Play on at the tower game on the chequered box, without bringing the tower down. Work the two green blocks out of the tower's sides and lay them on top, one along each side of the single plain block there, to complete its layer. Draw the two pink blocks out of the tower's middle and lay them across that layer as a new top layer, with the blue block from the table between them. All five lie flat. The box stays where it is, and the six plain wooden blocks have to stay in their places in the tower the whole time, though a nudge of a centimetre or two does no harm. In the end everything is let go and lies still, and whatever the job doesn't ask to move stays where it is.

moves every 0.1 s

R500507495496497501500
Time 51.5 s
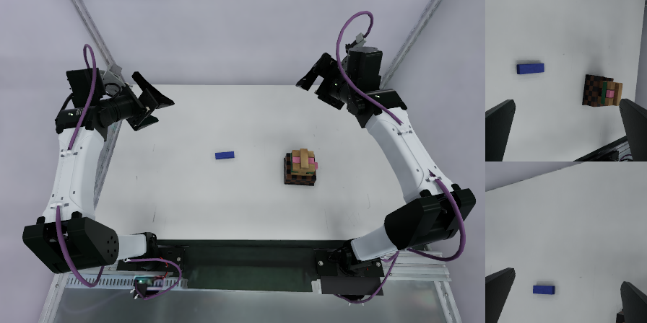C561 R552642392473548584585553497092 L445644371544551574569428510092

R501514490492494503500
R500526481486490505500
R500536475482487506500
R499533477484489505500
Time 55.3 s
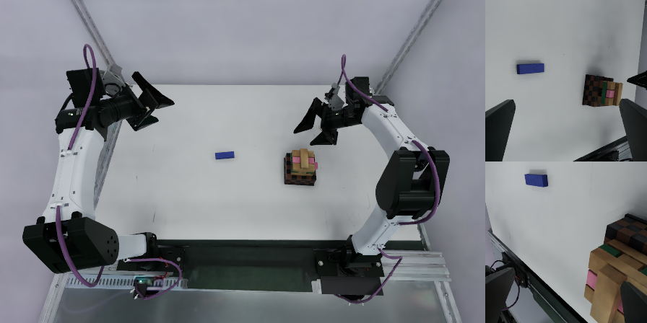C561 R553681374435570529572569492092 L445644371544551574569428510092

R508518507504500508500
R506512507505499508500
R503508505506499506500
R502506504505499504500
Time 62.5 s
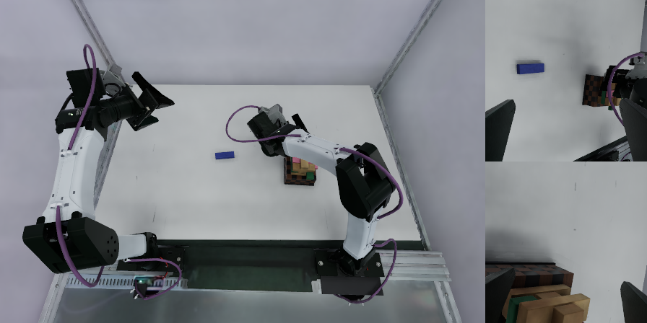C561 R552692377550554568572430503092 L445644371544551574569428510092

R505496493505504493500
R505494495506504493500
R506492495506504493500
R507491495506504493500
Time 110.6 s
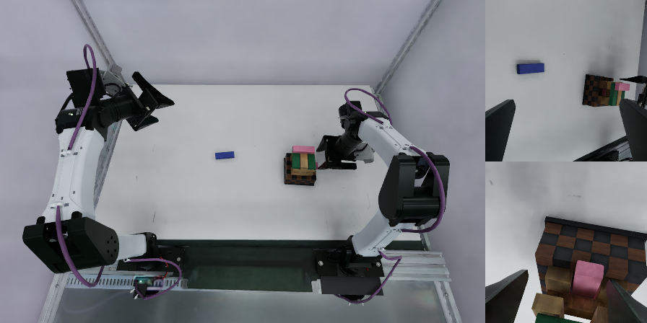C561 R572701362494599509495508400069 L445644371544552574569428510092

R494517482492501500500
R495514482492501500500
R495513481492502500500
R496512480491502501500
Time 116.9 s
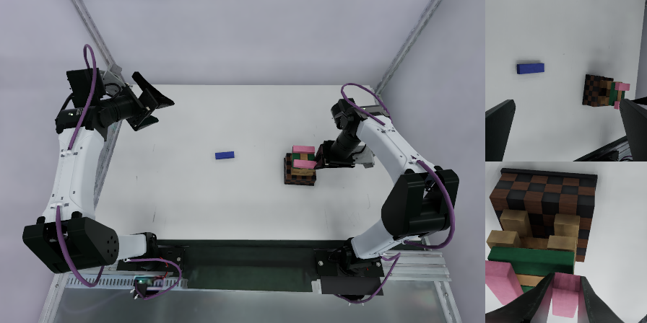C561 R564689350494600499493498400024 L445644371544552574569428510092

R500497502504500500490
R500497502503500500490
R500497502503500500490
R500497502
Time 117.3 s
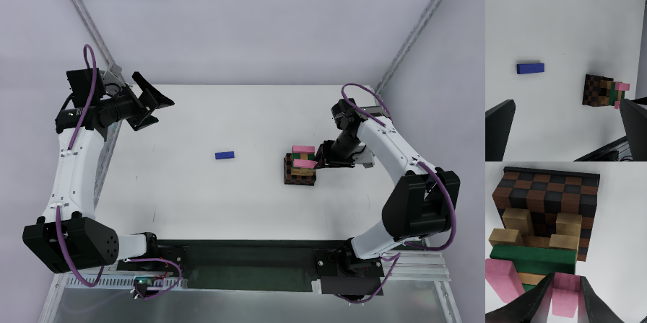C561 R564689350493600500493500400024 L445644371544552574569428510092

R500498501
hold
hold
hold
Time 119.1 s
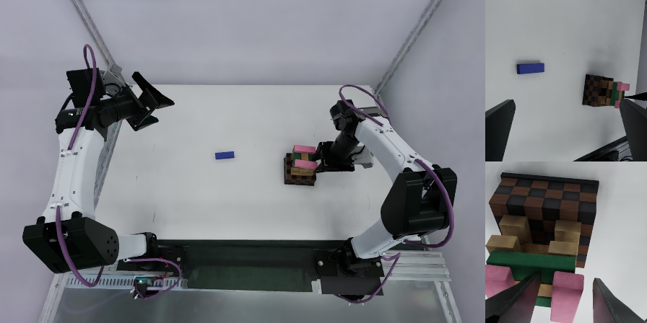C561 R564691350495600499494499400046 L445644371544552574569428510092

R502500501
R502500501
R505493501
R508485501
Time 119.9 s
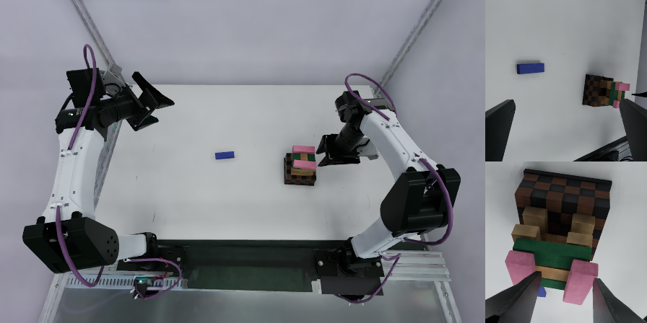C561 R566685354497600503500503400046 L445644371544552574569428510092

R460492509505477494500
R454494512507475494500
R455493515508475493500
R456492518510476493500
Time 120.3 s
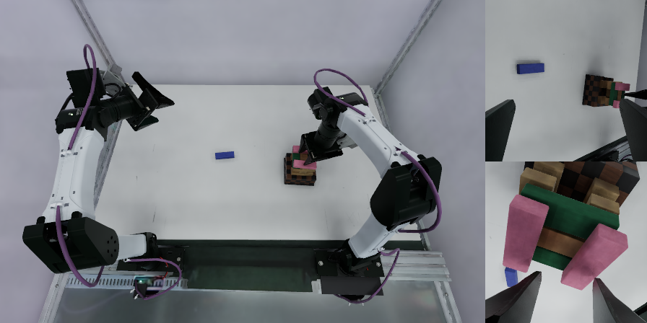C561 R552685356502600506526505403046 L445644371544552574569428510092

R455492522512476493540
R455493521512475494540
R455494521512475494533
R455493522512475494507
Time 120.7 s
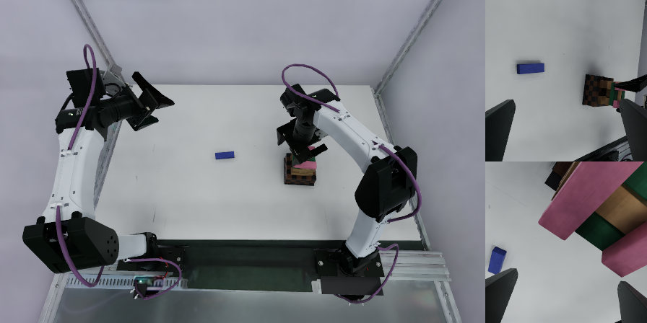C561 R538685360507599514549509413089 L445644371544552574569428510092

R454495522512475494500
R453496522513474494500
R453499521513474494500
R453500521513474494500
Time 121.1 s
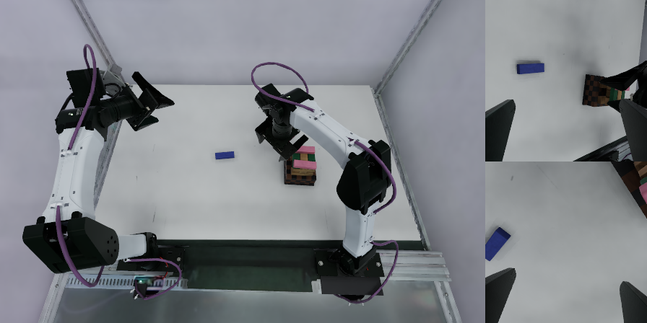C561 R525687364508597524570511430091 L445644371544552574569428510092

R453501521513474494500
R452502522513474494500
R452503522513474495500
R451504521513473495500
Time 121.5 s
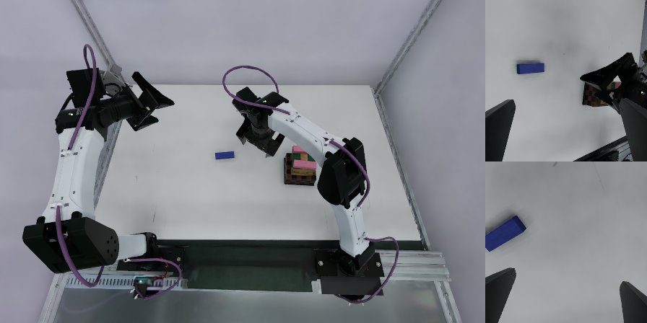C561 R512692369507594533586510451091 L445644371544552574569428510092

R451504521514473495500
R450503521514473495500
R449503521514473496500
R448502521514473496500
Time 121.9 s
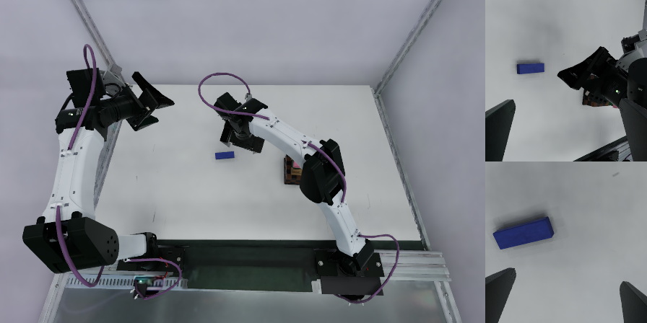C561 R499697373503591541597507476091 L445644371544552574569428510092

R450504519514473496500
R452504517513473496500
R464500513511480498500
R471501511510484499500
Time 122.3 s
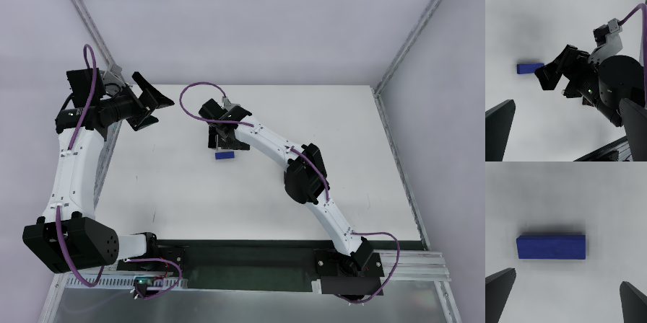C561 R489703376498588547600502499091 L445644371544552574569428510092

R477502510509488500500
R478503510509490501500
R480505507508492502500
R483509503506494502500
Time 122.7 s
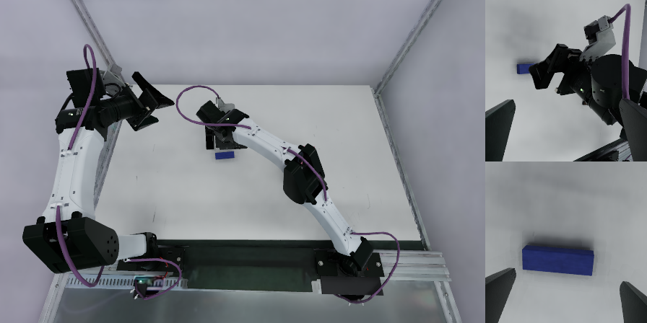C561 R487706378496586551600500508091 L445644371544552574569428510092

R485508502505496502500
R485503503505498503500
R485500504505498504500
R486503502504499504500
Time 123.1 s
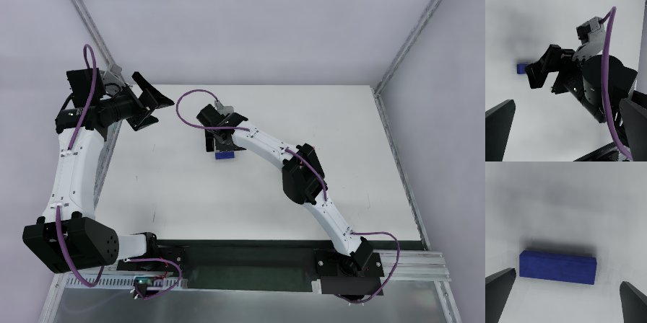C561 R486709379495586551600500509091 L445644371544552574569428510092

R488506500504499503500
R488506500504499503500
R487502501504499503500
R486496502504499504500
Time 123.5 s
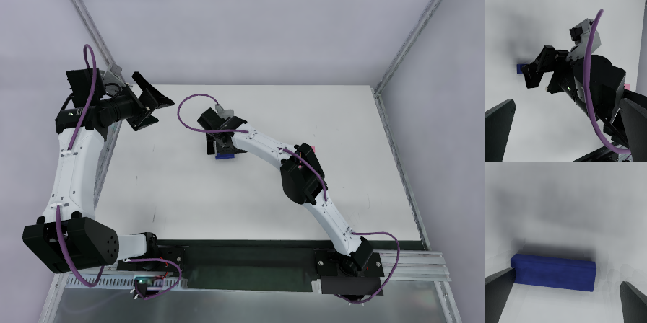C561 R487712378496586551600499509091 L445644371544552574569428510092

R486493502504499504500
R486493502504499504500
R486493501504499504500
R486493501504499504500
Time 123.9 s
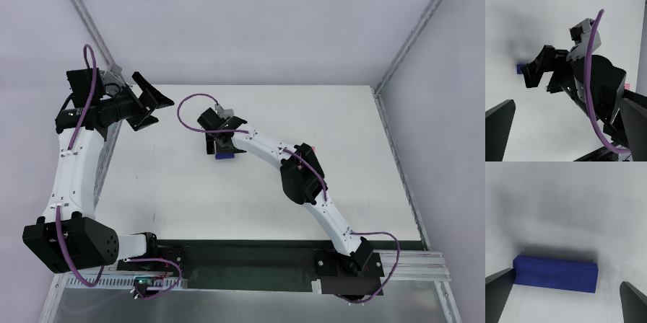C561 R486712378495585552600500510091 L445644371544552574569428510092

R488493501504499503500
R491495501503499503500
R496496502
R500497502
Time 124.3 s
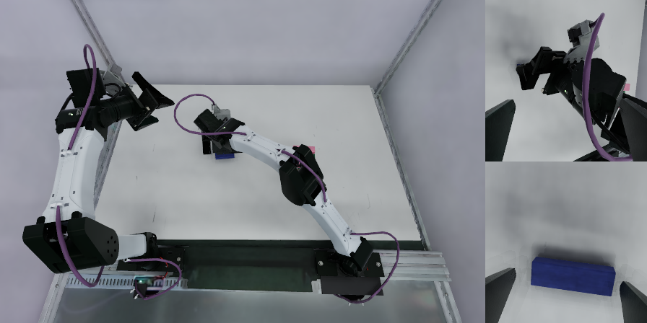C561 R482711378492584554599503511091 L445644371544552574569428510092

R503498501
R504498500
R503496500
R502495501
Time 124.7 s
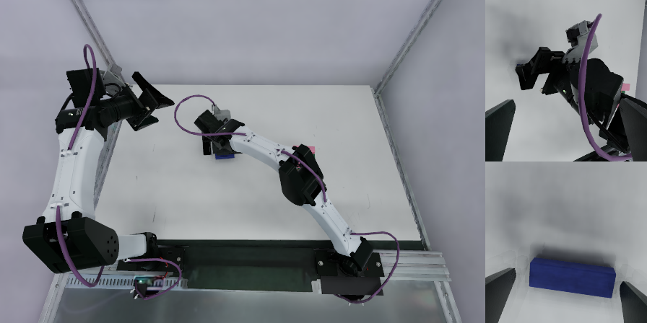C561 R483712378492584554599502511091 L445644371544552574569428510092

R501495501
R501494501
R500494500
R500494500
R502497501500501500500
R503500502
R504501502499502499500
R504504501
R504507501499501498500
R504509501
R504509501
R504509501
R504509501
R503508501
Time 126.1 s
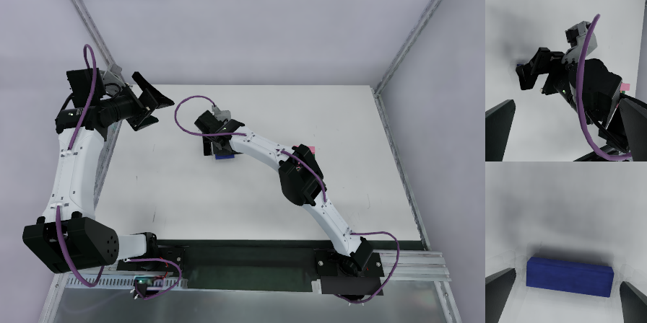C561 R483713378493584553599501511091 L445644371544552574569428510092

R503508501
R502506502
R502506502
R501506501
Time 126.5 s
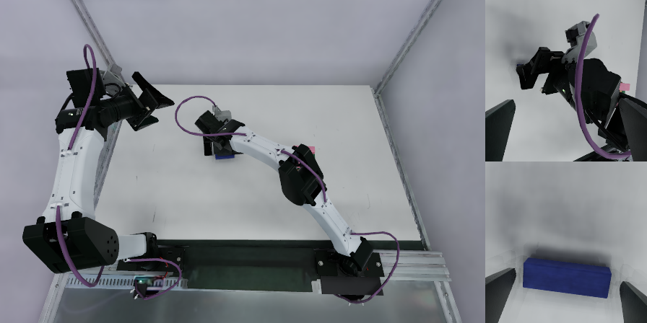C561 R484713378493584554599501511091 L445644371544552574569428510092

R500505501
R500505500
R499505499
R500505499
R500505499
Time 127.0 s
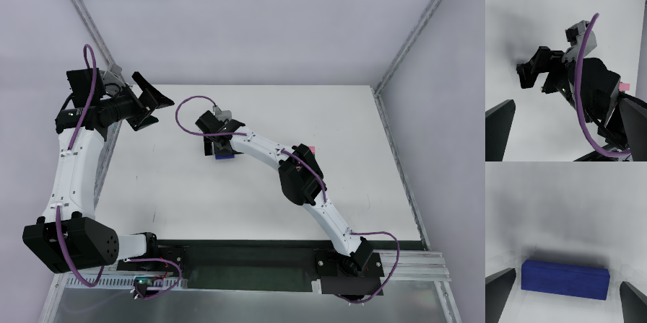C561 R484714378494584553599501510091 L445644371544552574569428510092

R499504499
R499502499
hold
hold
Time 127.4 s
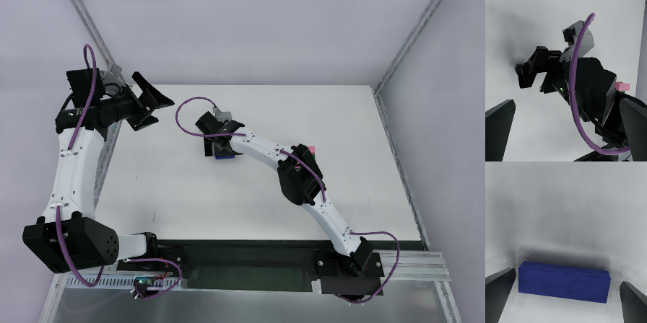C561 R484715378494585553599500510091 L445644371544552574569428510092

R499498500
R499498500
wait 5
R500500500499500500500
R500503499
R500503499499500499471
R500502499499500499471
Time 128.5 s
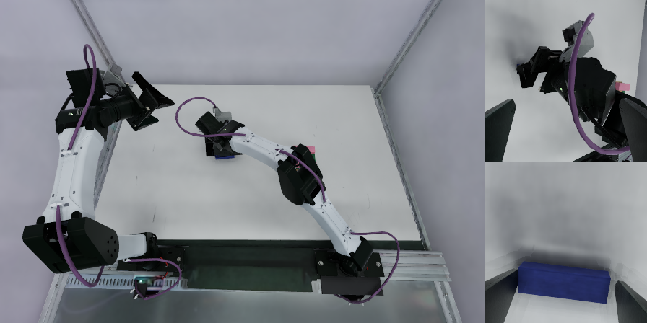C561 R484715378494585553599500510078 L445644371544552574569428510092

R500502500499500500479
R500502499499500499489
R500502499499500499489
R500501499499500499489
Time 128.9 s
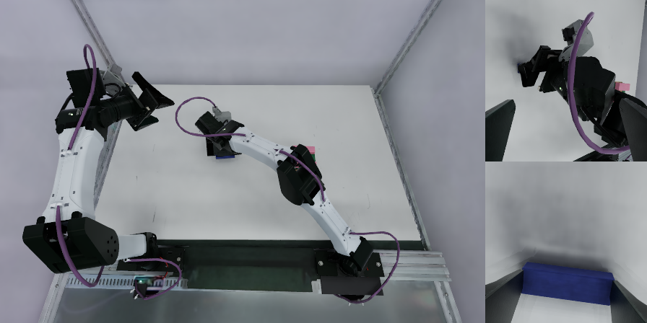C561 R484715379494584553599500510073 L445644371544552574569428510092

R501494498
R502487498
R507475496
R511465496500502500490
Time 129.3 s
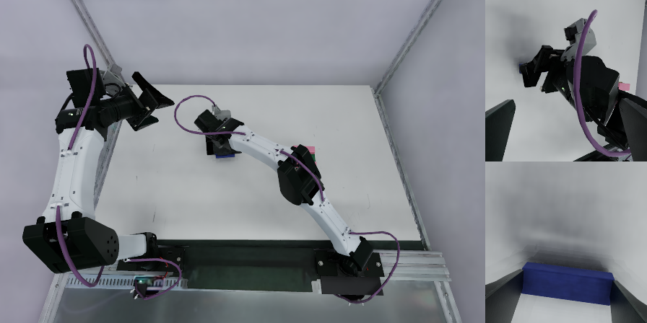C561 R484713378495585552599499510073 L445644371544552574569428510092

R525461492
R536451491501503502490
R548439490502504503490
R553431493504505505490
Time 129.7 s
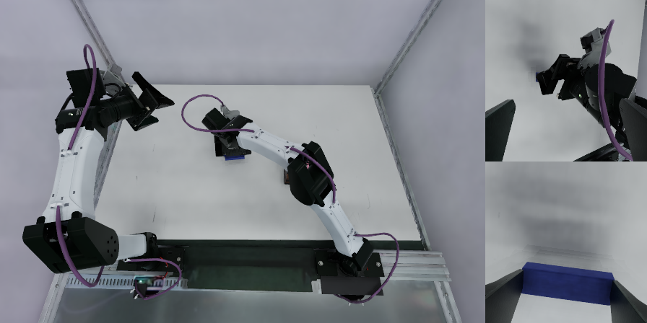C561 R495707374500587549600495507073 L445644371544552574569428510092

R553433494505505506490
R554442490504504505490
R554449487503503504490
R554453485502502503490
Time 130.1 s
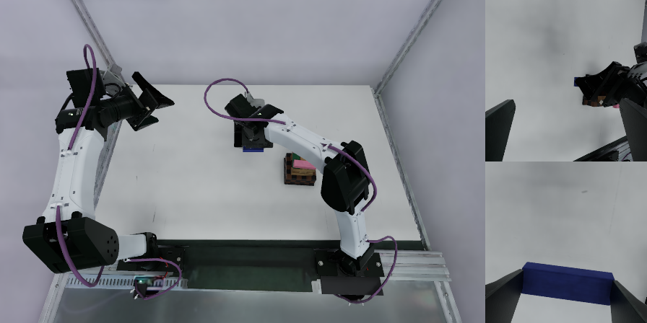C561 R513691372502585552600498500073 L445644371544552574569428510092

R551460485501501503490
R548466484
R543474483500499502490
R542481482499499501490
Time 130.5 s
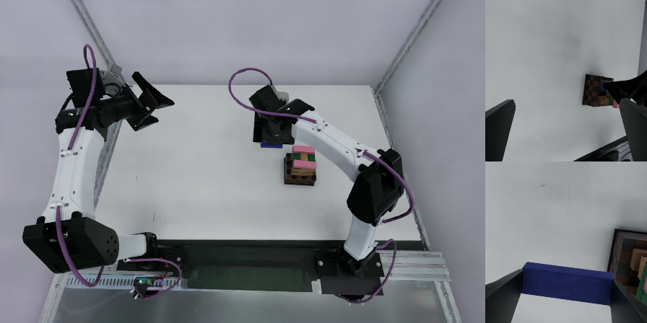C561 R527681370503584554600500495073 L445644371544552574569428510092

R543486481
R538488483499498501490
R539491483499499502490
R537492485
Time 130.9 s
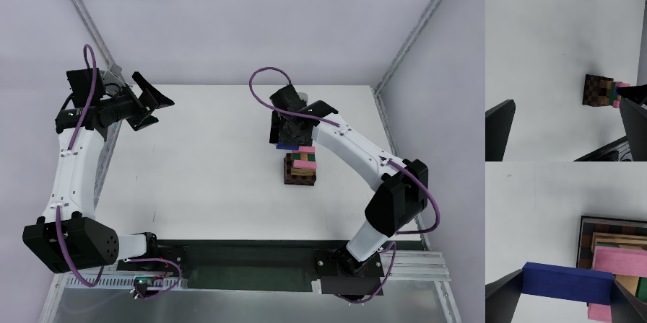C561 R540679366505585552600499492073 L445644371544552574569428510092

R535495485
R530495488501497502490
R522495491502497503490
R516496493502496503490
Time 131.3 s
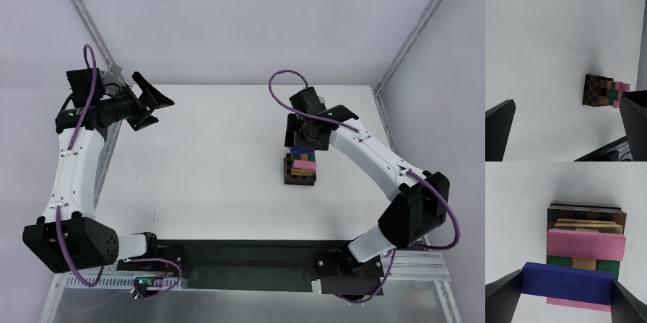C561 R551679363506586551600498491073 L445644371544552574569428510092

R511497494502496503490
R508499496503496503490
R504501497503496503490
R503502497503496503490
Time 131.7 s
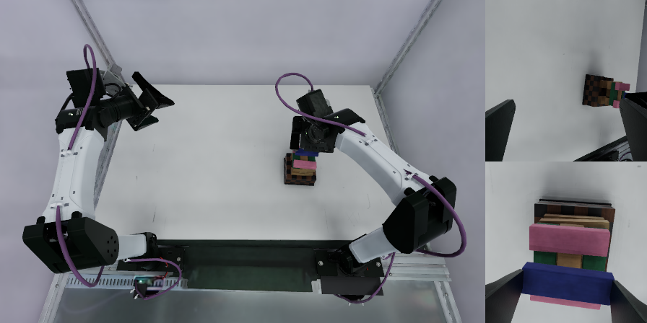C561 R555680362506586550600498491073 L445644371544552574569428510092

R501503499503497503490
R499503500503497504490
R498504500503497504490
R498501500503497504490
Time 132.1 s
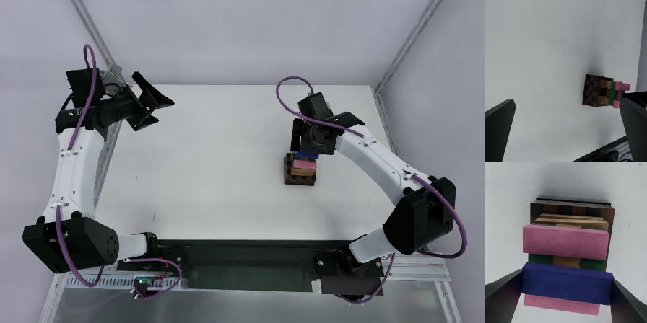C561 R555683361506587550600498492073 L445644371544552574569428510092

R498499500503497503490
R498495501504497503490
R498495500504497503490
R498495500503498503490
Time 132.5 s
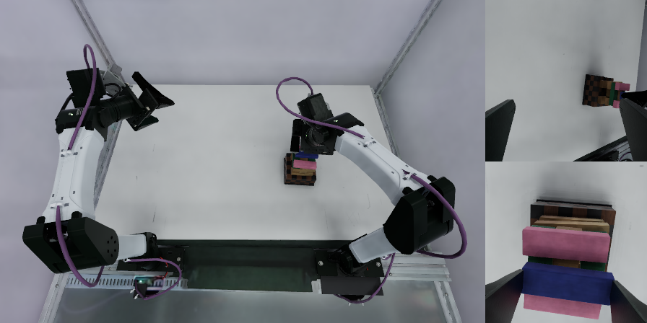C561 R555683362505586550600498492073 L445644371544552574569428510092

R498495499503498503490
R498495499503498503490
R499497500502498502490
hold
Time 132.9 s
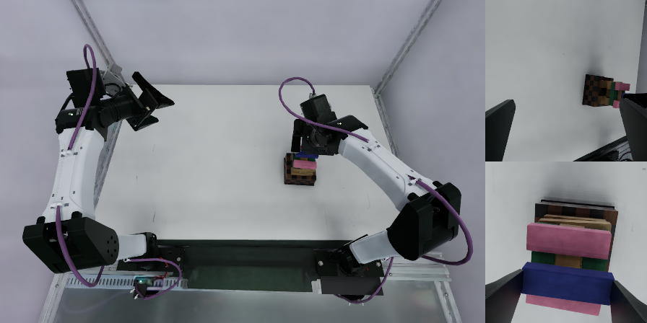C561 R555681361502585553600501494073 L445644371544552574569428510092

hold
R499502500
R500502500
R500502500
R500502500
R500502500
R500502500
R500502500
hold
R500507500498500499490
R500511500496501498490
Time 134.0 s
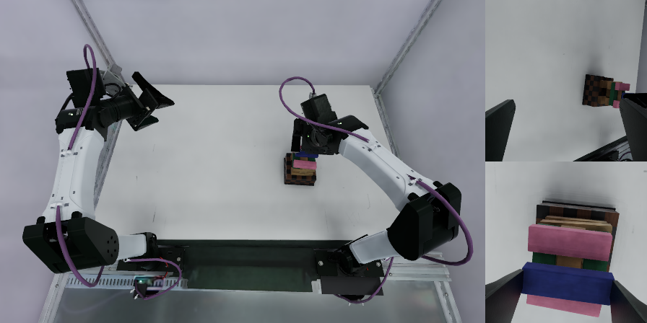C561 R555682361502585553600501494073 L445644371544552574569428510092

R500516500495500498490
R500519500494500497490
R500517500494500498490
R500517500495500498490
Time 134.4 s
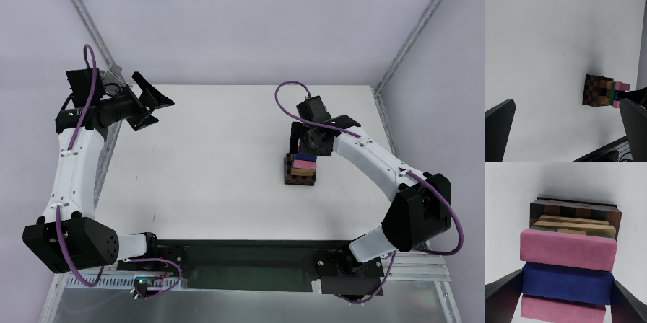C561 R554687362504588548600499494073 L445644371544552574569428510092

R500511500496500498490
R501508499
R501507499497501499517
R501507499497501499517
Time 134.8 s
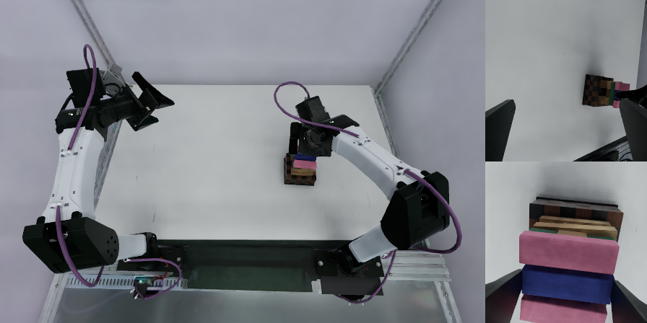C561 R554688362504588547600498495081 L445644371544552574569428510092

R501507499498501499515
R501503499
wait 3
R501494499502500500500
R501488499503500501500
R501476499507500503500
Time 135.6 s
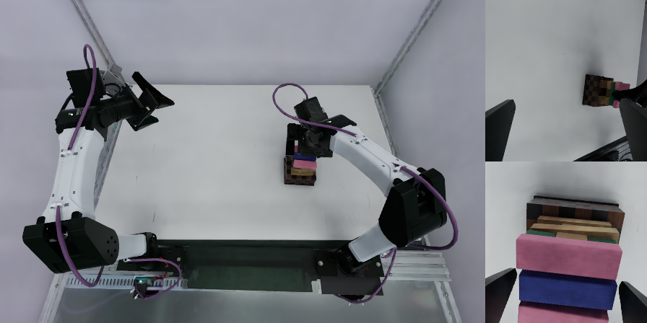C561 R554689362505589546600498495089 L445644371544552574569428510092

R501464498511500505500
R502454497514500506500
R502451496515500506500
R502467496510500504500
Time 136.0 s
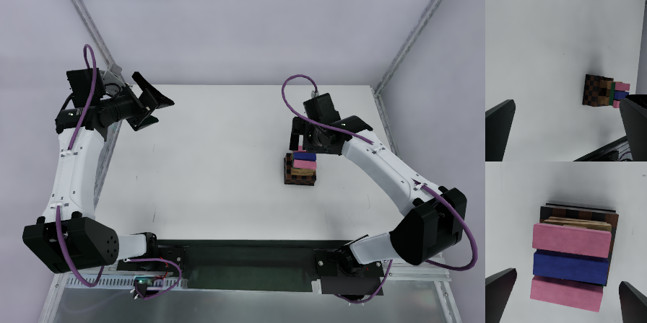C561 R555677361500582557600504495089 L445644371544552574569428510092

R501482498505500502500
R501494499
R500497499
R500497499
R500497499
R500498499
R500497500
R500497500
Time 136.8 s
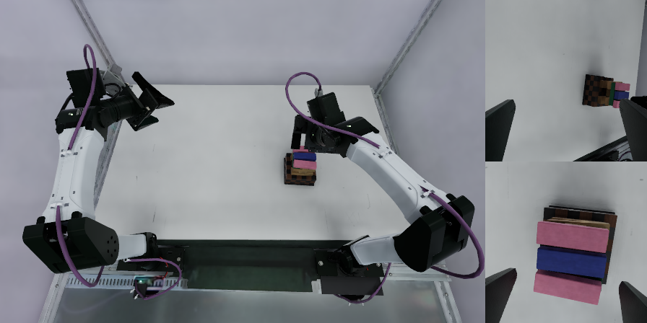C561 R555675361499581559600505495089 L445644371544552574569428510092

R500497500
R500497501
R500497501
R500497501
R500497501
R500497501
R500497501
R500497501
R500497501
R500498501
R500498501
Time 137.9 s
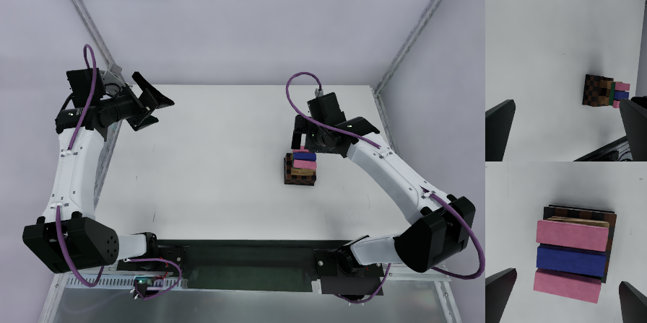C561 R555675361499581559600505495089 L445644371544552574569428510092

hold
hold
hold
hold
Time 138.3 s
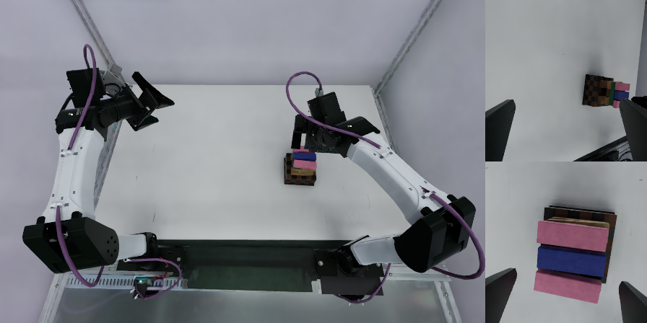C561 R555674361499581559600505495089 L445644371544552574569428510092

done
